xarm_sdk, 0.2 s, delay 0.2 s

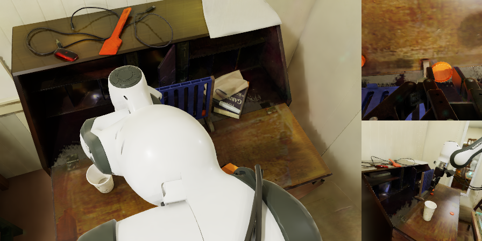R 478 -35 153, 16 -2 -99, 11 99 0, 30. Camera -4 4 908, 55 -20 -81, -34 -94 0
arm.set_servo_cartesian([478.0, -35.1, 153.4, -179.8, 9.2, 173.6])
arm.set_gripper_position(287)

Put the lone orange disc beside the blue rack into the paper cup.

arm.set_servo_cartesian([458.9, 29.1, 158.0, -180.0, 5.6, 177.4])
arm.set_gripper_position(0)
